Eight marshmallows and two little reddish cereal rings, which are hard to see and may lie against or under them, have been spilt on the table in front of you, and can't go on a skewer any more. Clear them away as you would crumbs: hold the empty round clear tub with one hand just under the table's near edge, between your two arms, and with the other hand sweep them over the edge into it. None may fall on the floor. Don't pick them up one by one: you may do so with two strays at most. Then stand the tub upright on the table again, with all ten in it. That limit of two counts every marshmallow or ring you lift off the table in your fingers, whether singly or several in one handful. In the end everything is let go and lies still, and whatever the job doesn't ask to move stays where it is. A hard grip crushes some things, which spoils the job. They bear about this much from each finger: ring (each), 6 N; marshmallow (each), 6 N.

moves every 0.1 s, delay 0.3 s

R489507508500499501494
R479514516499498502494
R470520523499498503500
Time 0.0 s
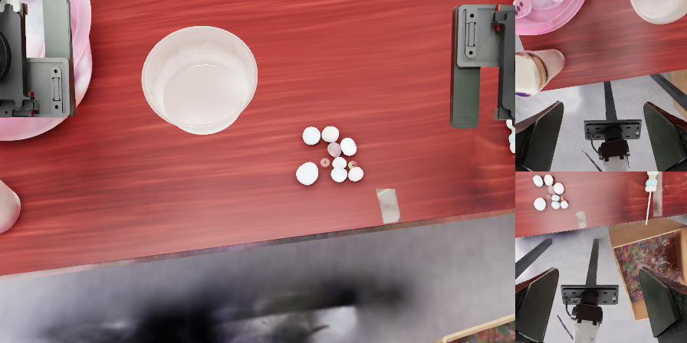C568 R556643322498589545600502500087 L441642325503589546600499497087

R477516521
R478516523501501502494
R477516525501502502494
R470519528501501503500
R478516523
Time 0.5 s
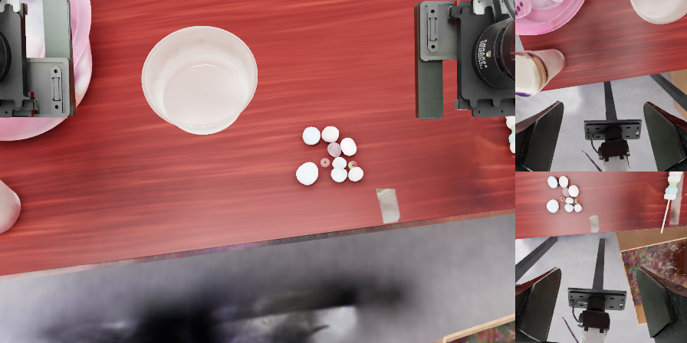C568 R547648327493590543600506504081 L441642325503589546600499497087

R478516523501501502493
R476516524501501502493
R469520528500500503500
R476518522
R477518522500501502494
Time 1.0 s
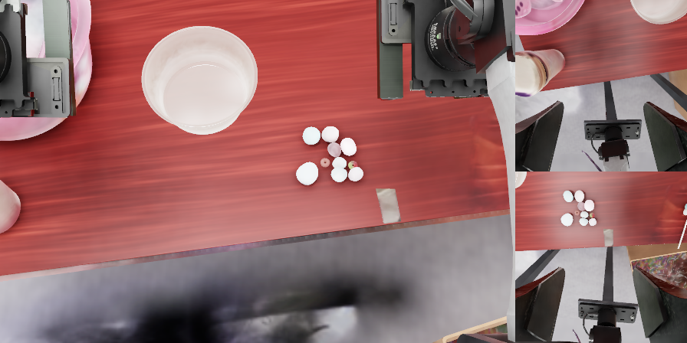C568 R537655336489590543599509506070 L441642325503589546600499497087

R475517523501501502494
R469520526501500503500
R475517522
R475516523501500502494
R473514524501500503494
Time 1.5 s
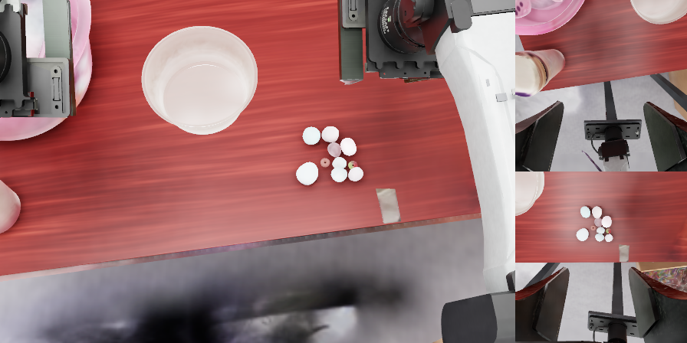C568 R528662344486590541599512508064 L441642325503589546600499497087

R467517528501499504500
R473511524502499503500
R472509525503499504494
R470508526503499504494
R464511530503499505500
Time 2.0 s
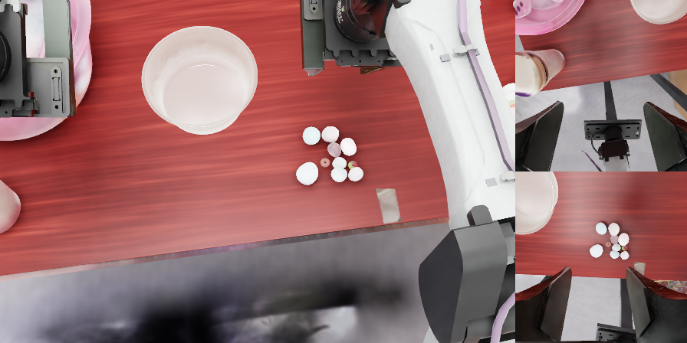C568 R518672353483591537598515509059 L441642325503589546600499497087

R471511523502499504500
R471514521501499504495
R470513522501499505495
R467514525502499505500
R471513519501499505500
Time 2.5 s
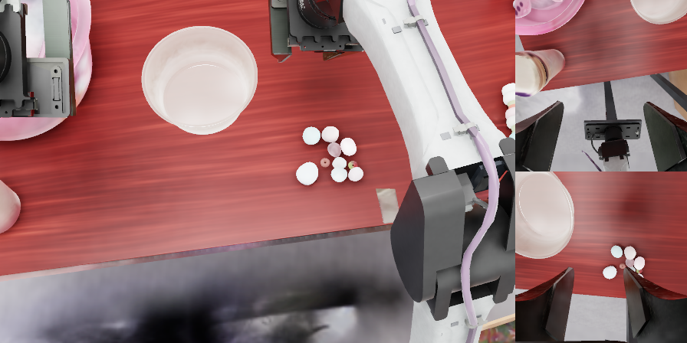C568 R510678360481591537598516511053 L441642325503589546600499497087

R475512513501499504500
R478509512502500504500
R479508512502500503500
R481509511502500503500
R483508510502500503500
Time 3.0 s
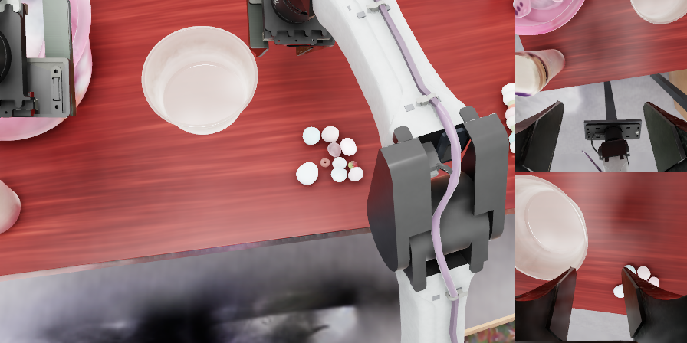C568 R502685366479591536598518512049 L441642325503589546600499497087

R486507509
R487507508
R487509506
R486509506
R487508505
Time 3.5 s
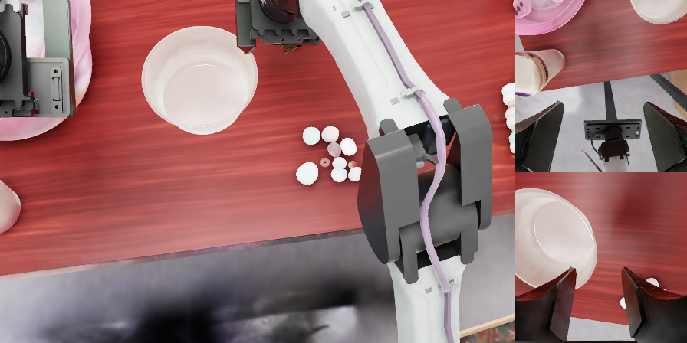C568 R499688369477590538597520512049 L441642325503589546600499497087

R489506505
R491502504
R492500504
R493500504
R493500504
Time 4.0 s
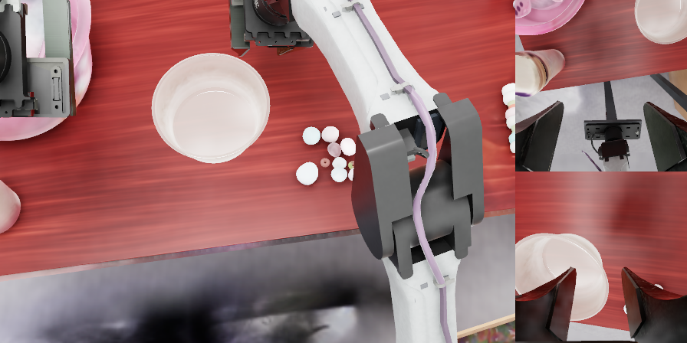C568 R497691370477590537597520512049 L441642325503589546600499497087

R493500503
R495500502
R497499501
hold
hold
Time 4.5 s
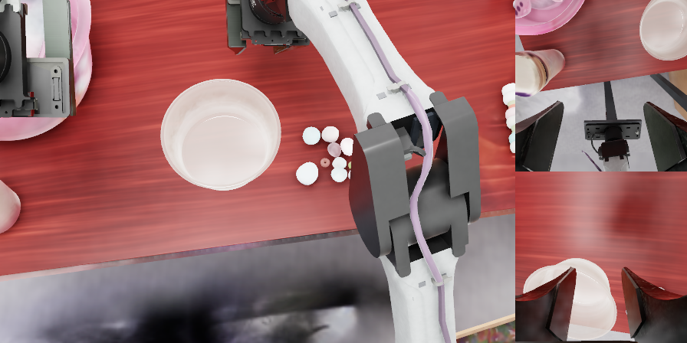C568 R495691371476589538597521512049 L441642325503589546600499497087

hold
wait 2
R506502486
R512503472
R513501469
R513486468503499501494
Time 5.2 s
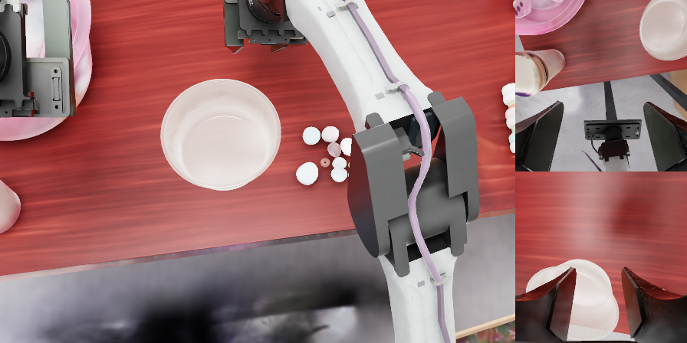C568 R495691371476589539597521512049 L441642325503589546600499497087

R512476471507499503494
R511478473506500503500
R510488472505500502500
R508497474505500502500
R507501476503499501500
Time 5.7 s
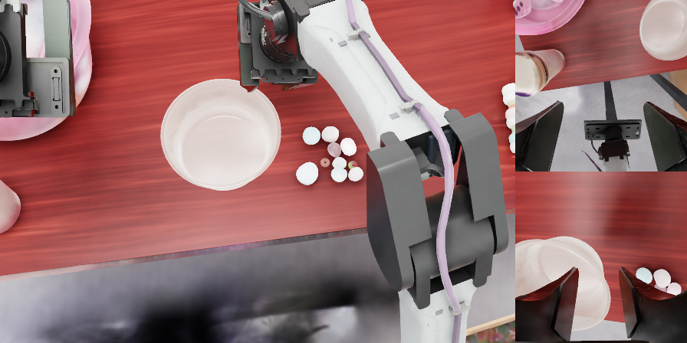C568 R500695357478591534597520511044 L441642325503589546600499497087

R502504485504499501500
R497504495505500502500
R497507495505500502500
R498502496504500502500
R499501497504500501500
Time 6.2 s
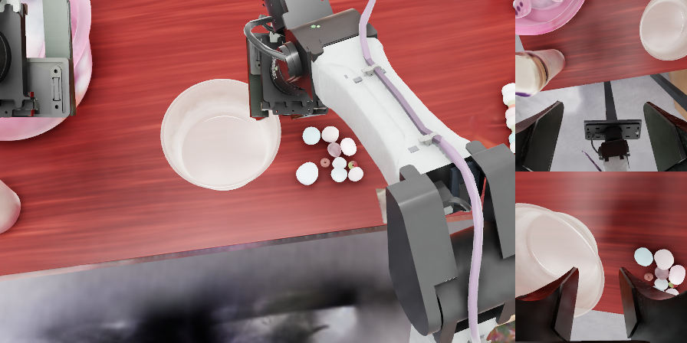C568 R502699350477591534597520512044 L441642325503589546600499497087

R499500498504500501500
R499502496503500501500
R499504495
R500504495
R500505495
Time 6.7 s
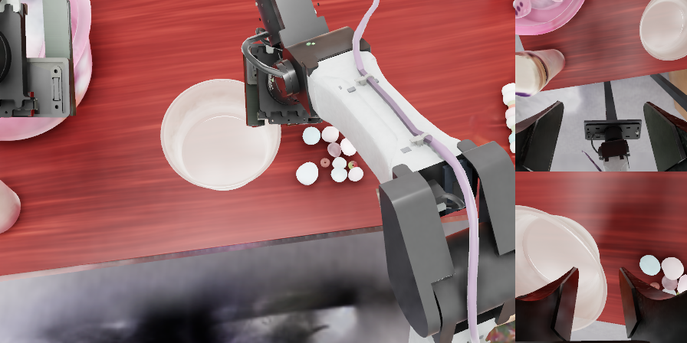C568 R500703350476590537597521512044 L441642325503589546600499497087

R500507495
R501505495
R502504494
R502504494
R503504493
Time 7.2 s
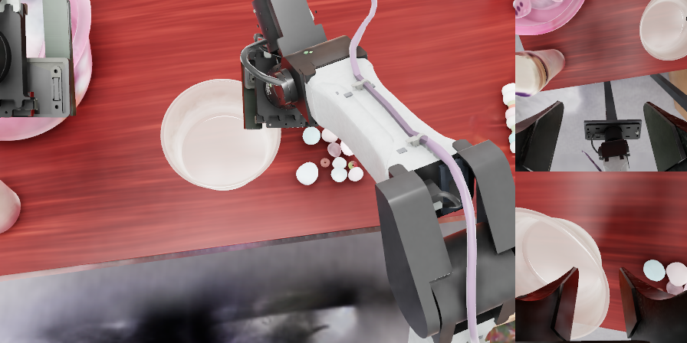C568 R499705350475589538597522513044 L441642325503589546600499497087

R503504493
R503504492
R502502494
R502499497
R501496500
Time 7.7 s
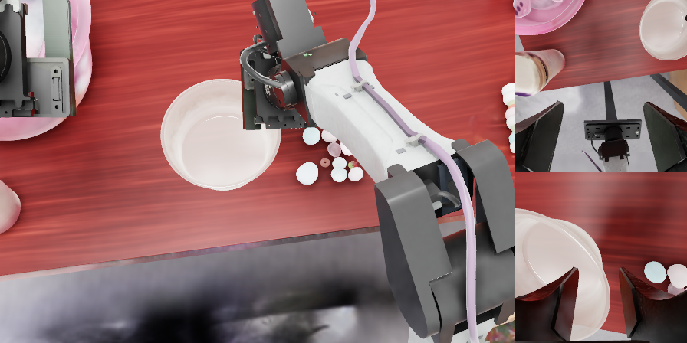C568 R499706350475589538597522513044 L441642325503589546600499497087

R501496500
R501496500
R501495501
R500495501
R500495502
R500496501
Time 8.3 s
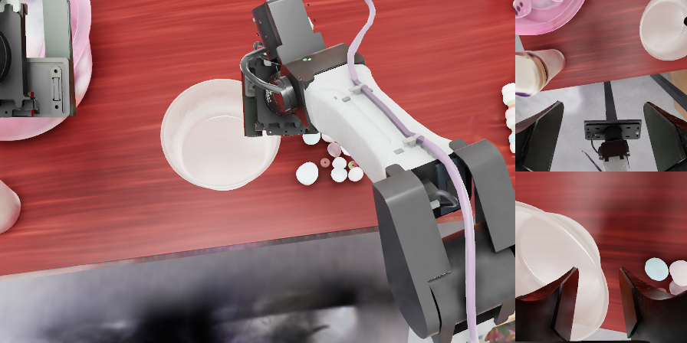C568 R499708348475590537597522513044 L441642325503589546600499497087

R500498501
hold
hold
hold
R501500501500500499460
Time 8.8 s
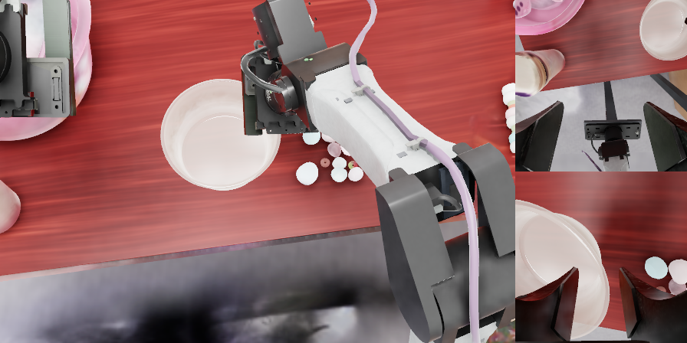C568 R499706348475589538597522513044 L441642325503589546600499497087

R500500500500500499460
R500500500500500500475
R501500500500500500493
R500500500500500500493
R500500500500500500493
R502486496 L505505507503505498486
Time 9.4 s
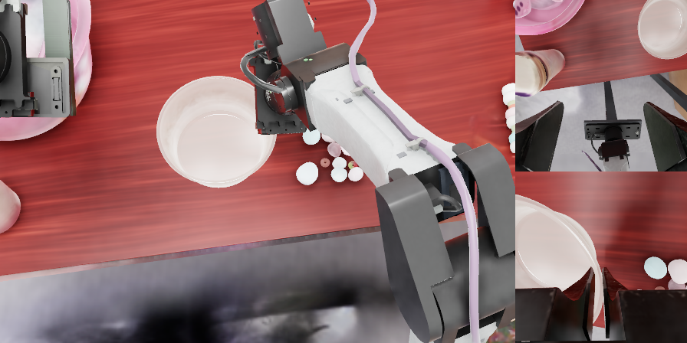C568 R499706348475589538597521512008 L441642325503589546600499497087

R504471493 L511510514506510495486
R505464491 L514511517508513494491
R511462482 L518505520512516493485
R517468474 L520500522516517492485
R521476467497500499493 L520498522517518492491
R527491460495500498493 L520498522517518492485
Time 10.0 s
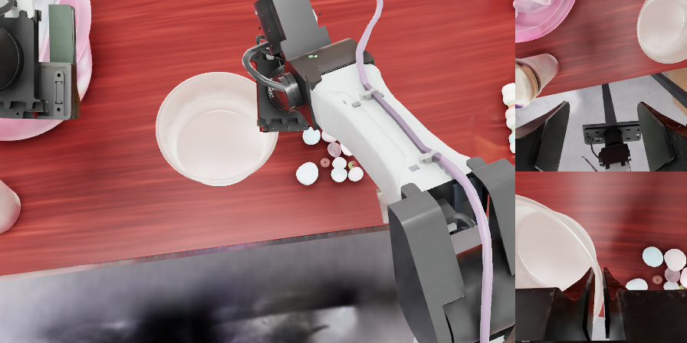C568 R500698347475588540597522513008 L443649328510589544599494490068

R530503456494500497493 L520498523517518492485
R533509454494500497493 L519498522516517492491
R526508466495499498493 L515494517514514494500
R524505469496499499493 L515493517515514493486
R524506467496498499493 L516496518515515493486
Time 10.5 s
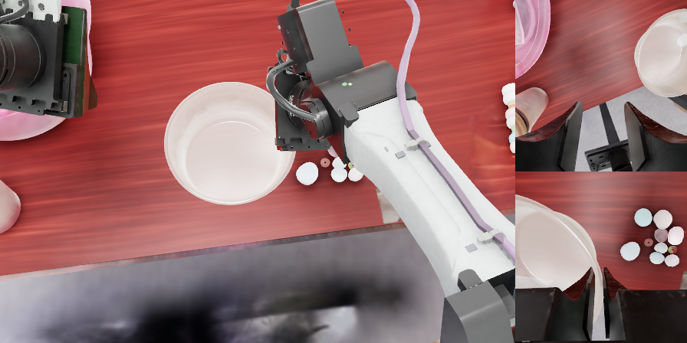C568 R506690335475587542597522513008 L449654334526583550595487473045

R528508460496498499493 L518500519515516492492
R522505467496498500493 L515496516513513493500
R521505467496498500493 L516496517514514493489
R522507464495498500493 L518499518514515493489
R526509456494498500493 L520504518513516492492
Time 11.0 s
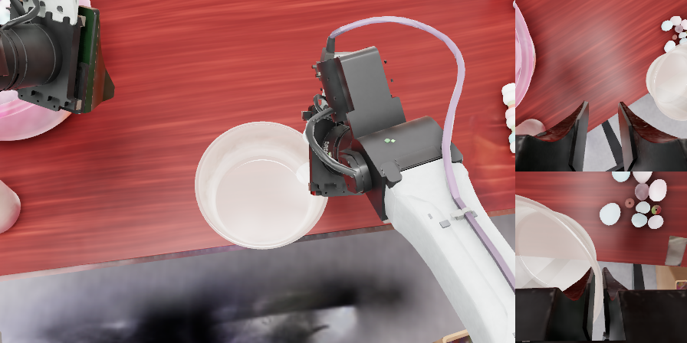C568 R516691322477588542597520511008 L454658339539576553589482459032

R520507463495497500493 L517502515512514493500
R519509464495497501493 L519503517512515492490
R520513461494496500493 L522506517512516492490
R524515455493497500493 L524509519512517491494
R517511464493496501493 L521506515511514493500
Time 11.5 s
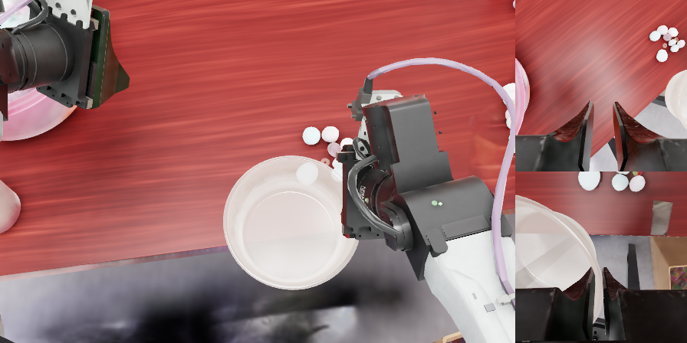C568 R524691310477587544597520511008 L459661344552566554581481445017

R512523471492496501493 L524505515512515492500
R509536476491496501493 L527506515513517492500
R510546477491496501493 L529510516513519491500
R507544488495496502493 L531514515513519490494
R503541499499496502493 L532513514514519490494
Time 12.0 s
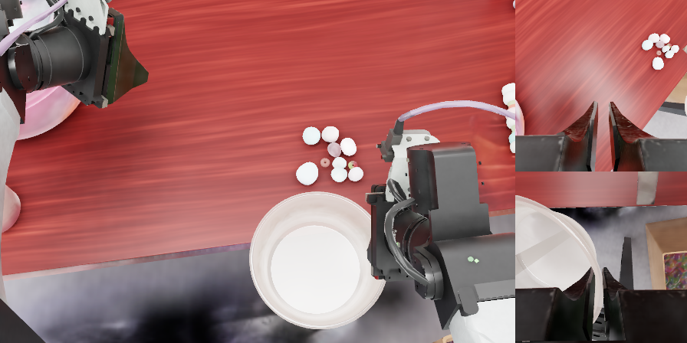C568 R532695300478588542598519510008 L464666348563558552573480435012

R500542505500496503493 L533512513515519490500
R498530507501497503493 L526504511513516492500
R499530509502498503493 L526505510513515492496
R500533509502498503493 L528507510514516491500
R501542507500498503493 L534514509513518490500
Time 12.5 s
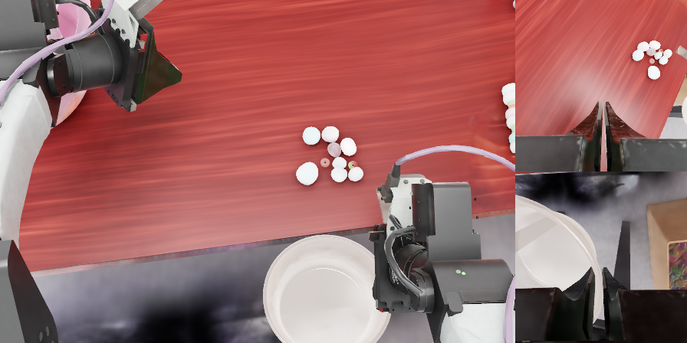C568 R535714293479592533598519509008 L474675352576548544558480421003

R500532506500498503493 L527510506511515492500
R498526507502499503493 L529510506512516491500
R498523510505501503493 L532511507514517490500
R498525505502502502493 L534515507513518490500
R498521505502507502493 L536520506513519490500
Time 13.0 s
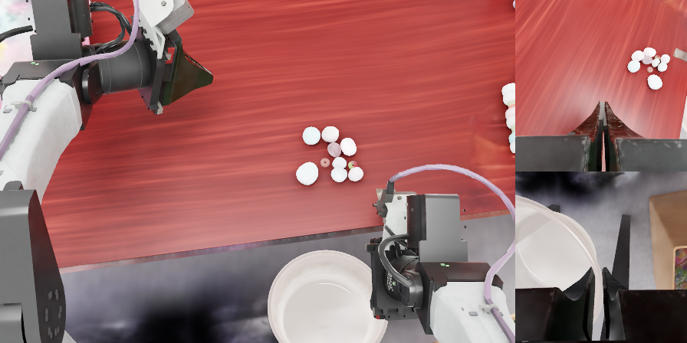C568 R536728292479594529598519508008 L483683355585538537545483412000

R497513512504513502493 L536517506514519489500
R498509514505515502493 L534514506515518489500
R498506514504517501493 L535516504514519489500
R498504512503519501493 L535516504513519489500
R498502511502519501493 L533515504512519489500
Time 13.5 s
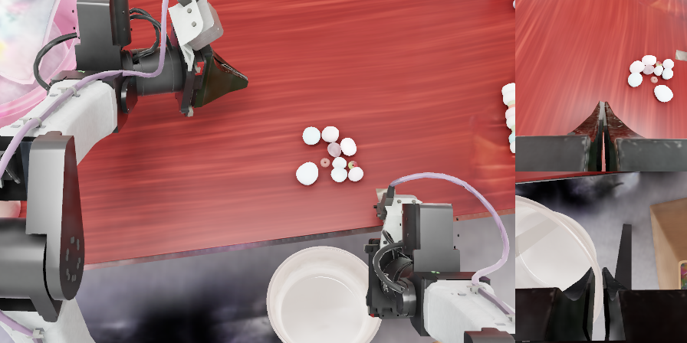C568 R536735296481592535598520501008 L496694359594525523526492404000

R499502510502520501493 L530514504512516490500
R500503509501520501493 L526511504512514491500
R500503507501519501493 L522510502510512493500
R501504505500515501493 L517505502508510494500
R501504502500510501493 L513504500506507495500
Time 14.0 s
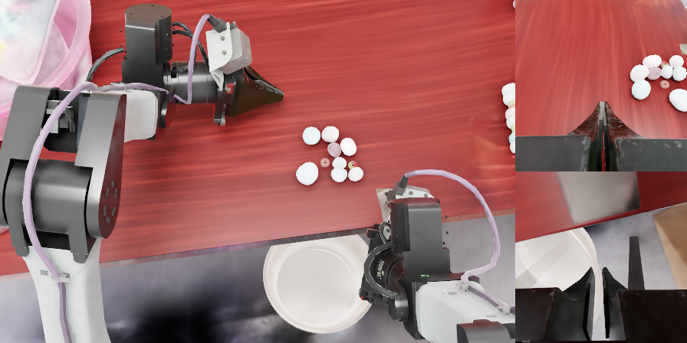C568 R535734301488589543597521485008 L506705359598515510510498401000

R501505499499507500493 L510504498505506496500
R501505497498504500493 L509506497503505497500
R501505496497502500493 L508507496501505498500
R501506495497502500493 L507508495501504498500
R501505495497502500493 L507508495500504498500
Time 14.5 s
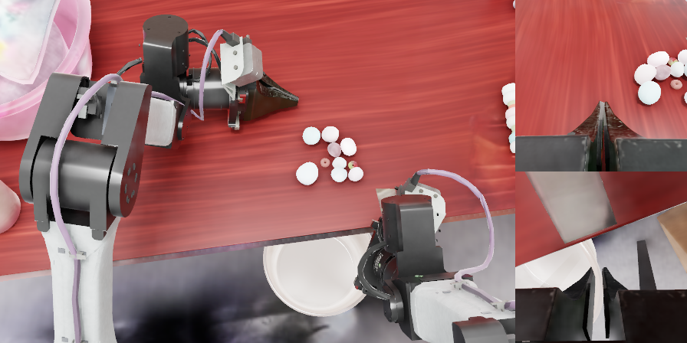C568 R535734304493588547594522472008 L511711360599510505505505400000

R501504497 L507509495500504498500
R501502499 L507510495499504499500
R501502499 L506510494499503499500
L505510494497503499500
L504510494497503499500
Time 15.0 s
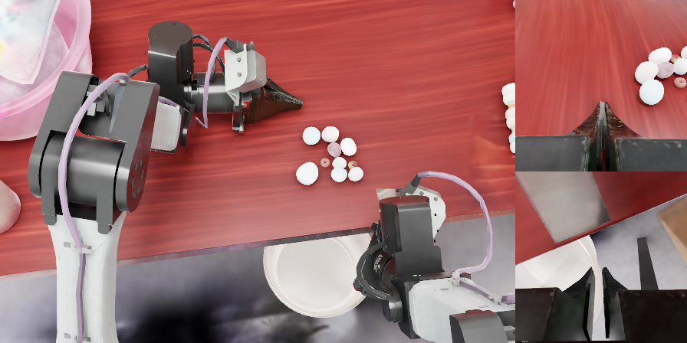C568 R535735303494589545593521470008 L512712360599509504504507400000

L504510494496503500500
L503510494496503500500
L503510494495503500500
L503510494495502500500
L503510494495502500500
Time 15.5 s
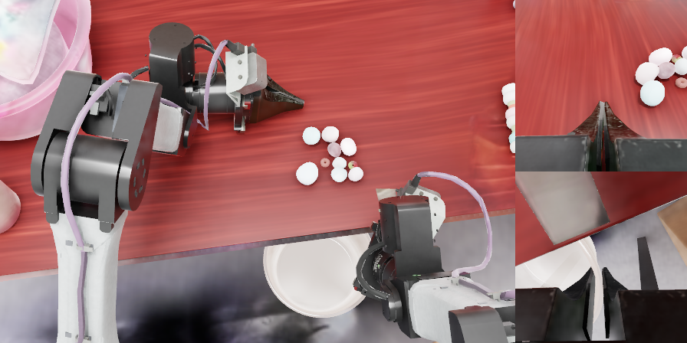C568 R535735303494589545593521470008 L513712360600508504503509400000

L502509494495501500500
L502509494495501500500
L502509495495500501500
L501509495495500501500
L501509495495500501500
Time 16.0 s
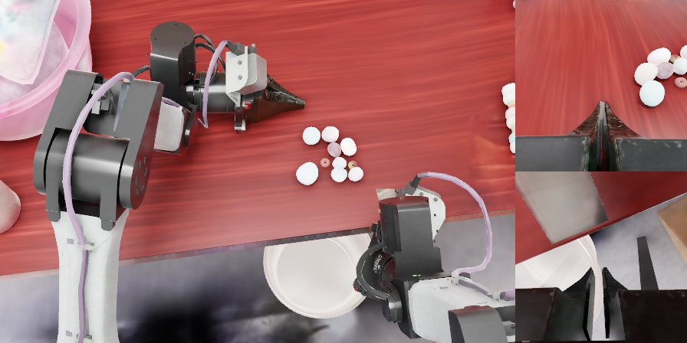C568 R535735303494589545593521470008 L513712360600507502501510401000

L501509495495500501500
L501509496495500501500
R502500498 L504506492495501501500
R505500497 L506504488495501501500
R507499496 L509502485495502501500
R508498497 L509500483495502501500
R504497499 L508499481495502501500
R501497500502497500493 L507498479495501501500
R499497500501497501493 L505498479495501501500
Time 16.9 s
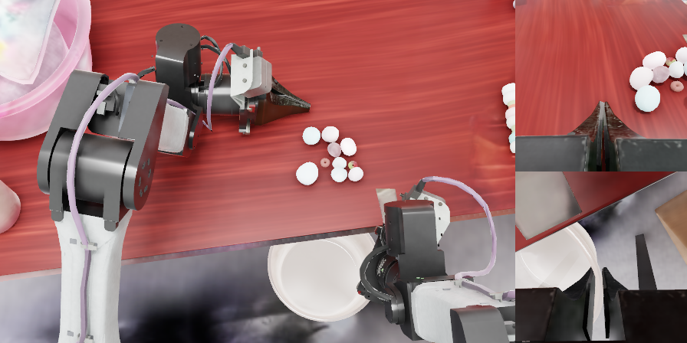C568 R537736301496590544593520468008 L515712358600507499499511401000

R498496501501497501493 L504498479495501501500
R498496502502497501493 L504498480496500501500
R498496502502498502493 L504498480496501501500
R498497501 L504498480496501501500
R499499499 L503498481496501501500
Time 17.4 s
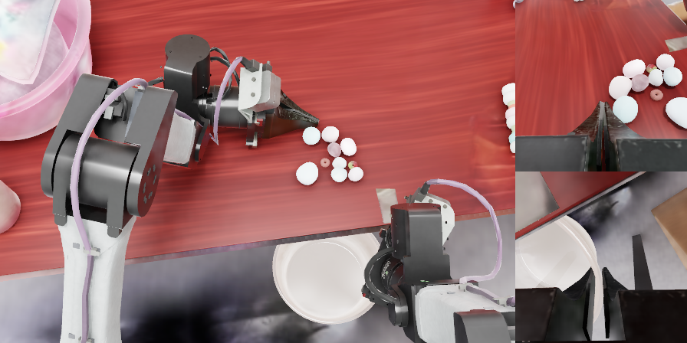C568 R539736301496590544593519469008 L518712352600507496495510401000

R499500498 L503498480496500501500
R500501497 L503498479496501501500
R500501497 L504498479496501501500
R500501497 L504498480496501502500
R500501498 L504498480496501502500
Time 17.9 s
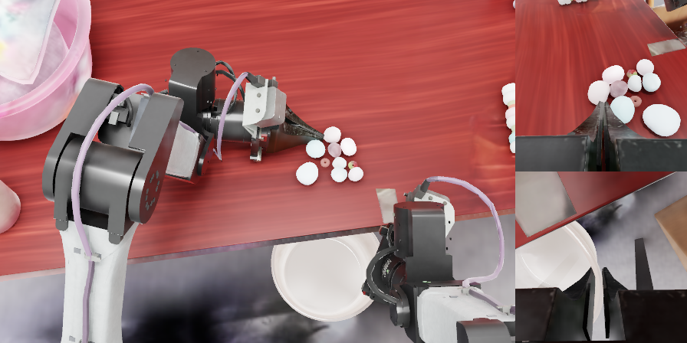C568 R538735302494588546593521471008 L520712346600507493492510401000

L503498480496501502500
L502498481497501501500
L502498481
L503498481498501501500
L503498480
